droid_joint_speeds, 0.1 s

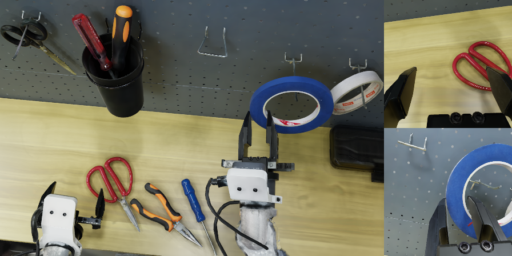R joints -28 -5 18 16 -15 -13 -25, 374 -69 253, 98 6 19, 0 -95 31, 24. L joints -17 13 9 55 -1 -32 -5, 275 237 57, 90 7 -43, 1 -99 -16, 83. Camera 119 2 826, 37 4 -93, 12 -99 0

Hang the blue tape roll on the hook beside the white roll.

[-0.35, 0.02, -0.04, 0.97, 0.01, -0.63, -0.13, 0.92, 0.00, 0.00, 0.00, 0.00, 0.00, 0.00, 0.00, 0.00]
